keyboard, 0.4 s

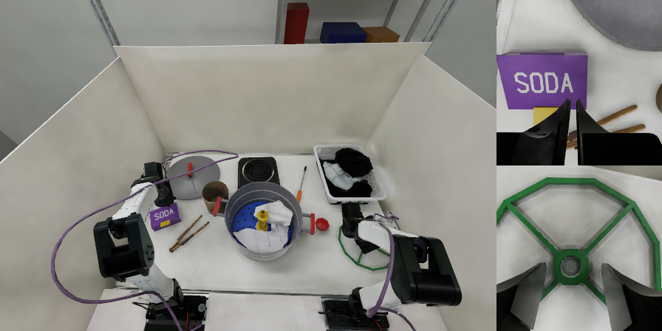R 477 837 308, 80 59 10, 14 -3 -99, 62. L -366 768 454, -18 89 42, 92 0 39, 5. Camera 873, -2 76 65, 100 2 0

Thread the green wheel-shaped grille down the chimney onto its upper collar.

R> f10
